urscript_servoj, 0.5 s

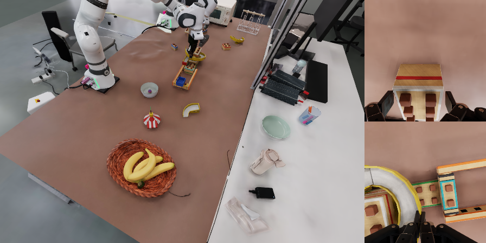R joints 53 31 -9 -99 7 129 44, 455 -45 112, 0 -1 -100, -4 -100 1, 3. L joints -55 7 43 -156 -18 130 -3, 247 458 38, -49 -8 -87, 17 -99 0, 81. Camera 851 -1151 851, -20 55 -81, 90 43 7
servoj([0.9225, 0.5473, -0.1494, -1.7280, 0.1267, 2.2551, 0.7686]) # right
rq_move(245) # right
servoj([-0.9642, 0.1230, 0.7571, -2.7234, -0.3164, 2.2714, -0.0592]) # left
rq_move(22) # left

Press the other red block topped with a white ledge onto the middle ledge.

rq_move(255) # right
servoj([-0.9642, 0.1287, 0.7527, -2.7246, -0.3234, 2.2766, -0.0552]) # left
rq_move(138) # left
